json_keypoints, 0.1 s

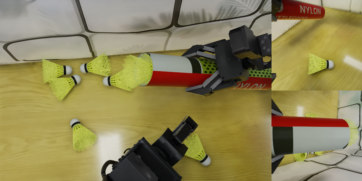R 390 -115 180, 3 84 -54, 100 2 8, 66. L 267 -71 158, 48 -43 -77, -41 66 -63, 89. Camera 152 27 844, 31 -4 -95, -11 -99 0
{"right": {"points": [386.8, -216.5, 244.6, 347.3, -116.1, 176.8, 432.8, -114.5, 183.6]}, "left": {"points": [209.6, -19.7, 250.4, 244.6, -35.1, 124.3, 289.0, -107.2, 192.3]}}

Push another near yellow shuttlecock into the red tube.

{"right": {"points": [386.8, -216.5, 244.5, 367.7, -115.7, 178.3, 412.2, -114.8, 181.9]}, "left": {"points": [207.5, -22.9, 238.4, 237.6, -39.4, 111.3, 282.3, -112.6, 177.7]}}
